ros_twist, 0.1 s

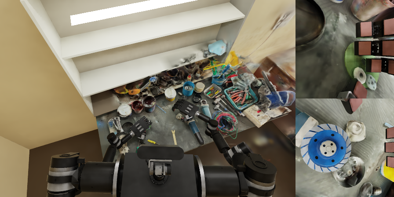R 606 -230 87, -24 81 -54, 95 8 -29, 92, tips -31 89 164, 11 185 206, 6 210 182, 8 230 153. L 508 100 15, -3 -80 -60, -100 6 -4, 22, tips -21 -99 154, -20 -132 149, -41 -138 114, -40 -155 88. Camera -111 25 1467, 55 4 -84, 3 -100 -2

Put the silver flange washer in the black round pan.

right_twist: {linear: {x: 0.000, y: 0.000, z: 0.000}, angular: {x: 0.00, y: 0.00, z: 0.00}}
right_gripper: {position: 0.092}
right_thumb: {thumb_x: 0.000, thumb_y: 0.000, thumb_z: 0.000}
right_index: {index_x: 0.000, index_y: 0.000, index_z: 0.000}
right_middle: {middle_x: 0.000, middle_y: 0.000, middle_z: 0.000}
right_ring: {ring_x: 0.000, ring_y: 0.000, ring_z: 0.000}
left_twist: {linear: {x: 0.000, y: 0.000, z: 0.023}, angular: {x: 0.00, y: 0.00, z: 0.00}}
left_gripper: {position: 0.021}
left_thumb: {thumb_x: 0.000, thumb_y: 0.000, thumb_z: 0.000}
left_index: {index_x: 0.000, index_y: 0.000, index_z: 0.000}
left_middle: {middle_x: 0.000, middle_y: 0.000, middle_z: 0.000}
left_ring: {ring_x: 0.000, ring_y: 0.000, ring_z: 0.000}
